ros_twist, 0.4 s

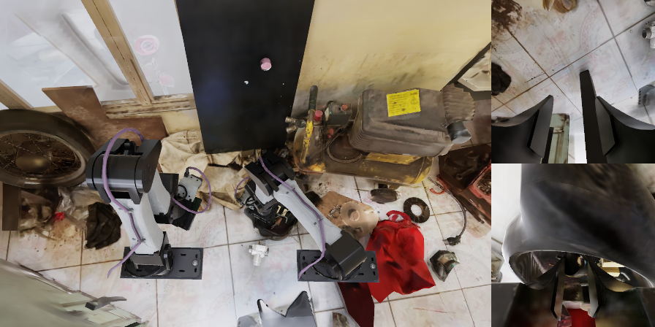R 212 -94 33, 0 -1 -100, 89 -46 0, 27. L 150 218 333, 27 -14 -95, -42 -91 1, 56. Camera -43 20 1324, 36 0 -93, 2 -100 1

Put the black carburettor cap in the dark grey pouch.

right_twist: {linear: {x: -0.001, y: -0.001, z: -0.006}, angular: {x: 0.00, y: 0.00, z: 0.00}}
right_gripper: {position: 0.000}
left_twist: {linear: {x: 0.003, y: 0.000, z: 0.000}, angular: {x: 0.00, y: -0.01, z: 0.00}}
left_gripper: {position: 0.057}
